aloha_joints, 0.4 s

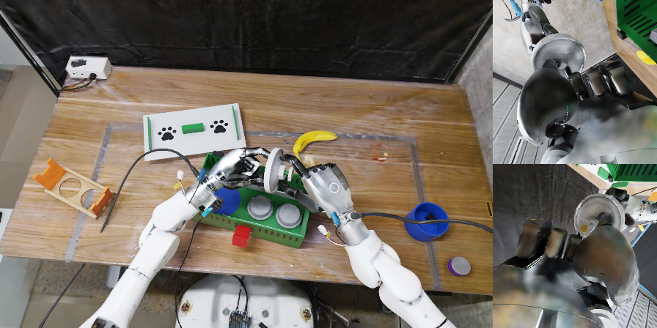R joints -71 -58 -14 -123 -40 4 -34, 488 -80 277, 60 64 -48, -61 -2 -79, 52, tips -33 -131 241, -30 -193 242, -7 -144 142, 13 -146 137, 32 -150 128. L joints 51 20 25 -87 -23 -23 -29, 494 -51 271, -25 -94 21, 96 -28 -9, 13, tips -30 157 228, -32 179 230, -12 153 144, 5 159 133, 24 162 123. Camera 111 -8 1038, 46 2 -89, 5 -100 0
[0.889, 0.345, 0.429, -1.516, -0.400, -0.406, -0.501, 0.14, -0.030, 0.157, 0.228, -0.032, 0.179, 0.230, -0.012, 0.153, 0.144, 0.005, 0.159, 0.133, 0.024, 0.162, 0.123, -1.231, -1.009, -0.251, -2.152, -0.706, 0.078, -0.588, 0.55, -0.033, -0.131, 0.241, -0.030, -0.193, 0.242, -0.007, -0.144, 0.142, 0.013, -0.146, 0.137, 0.032, -0.150, 0.128]

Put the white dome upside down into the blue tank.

[0.889, 0.345, 0.429, -1.516, -0.401, -0.406, -0.501, 0.00, -0.030, 0.157, 0.228, -0.032, 0.179, 0.230, -0.012, 0.153, 0.144, 0.005, 0.159, 0.133, 0.024, 0.162, 0.123, -1.261, -1.034, -0.218, -2.156, -0.687, 0.087, -0.602, 0.58, -0.033, -0.131, 0.241, -0.030, -0.193, 0.242, -0.007, -0.144, 0.142, 0.013, -0.146, 0.137, 0.032, -0.150, 0.128]
